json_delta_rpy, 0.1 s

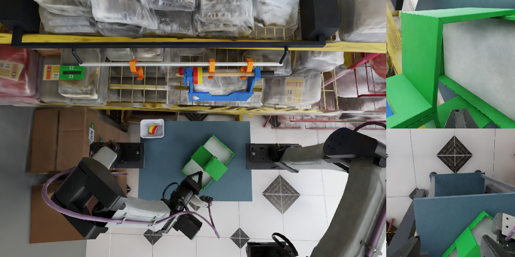R -252 -166 235, -19 11 -98, 2 99 11, 43. L -80 -17 36, 60 -52 -62, -47 40 -79, 0. Camera 0 -4 775, 13 2 -99, 1 -100 -2

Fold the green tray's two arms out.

{"right": {"grip": 0.49}, "left": {"position": {"x": 3.8, "y": -3.0, "z": -4.2}}}
